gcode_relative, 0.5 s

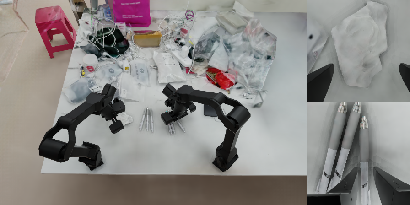R 232 -104 23, -3 -1 -100, 50 -87 0, 19. L 206 226 52, 9 -17 -98, -87 -50 0, 80. Camera -194 35 913, 51 -1 -86, 1 -100 1

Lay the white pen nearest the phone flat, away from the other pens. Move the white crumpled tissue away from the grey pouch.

T1 G91 G1 X-0.4 Y-0.6 Z-7.8 A0.0 B0.0 C0.0 S19.5
T2 G91 G1 X3.3 Y-5.5 Z-31.2 A0.0 B0.0 C0.0 S80.2
